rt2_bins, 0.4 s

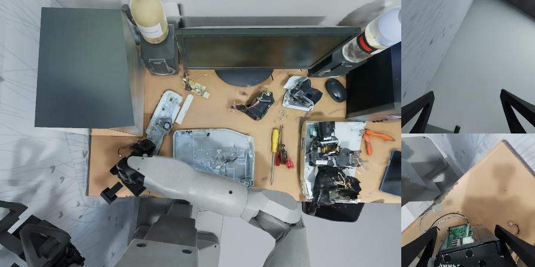R 264 168 96, -34 25 -91, 60 80 -1, 78. L 257 231 556, 68 11 73, -19 -93 31, 90. Camera 411 -58 957, 5 1 -100, 13 -99 0

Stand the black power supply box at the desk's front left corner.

0 106 180 110 128 127 181 149 128 128 128 128 128 128 2
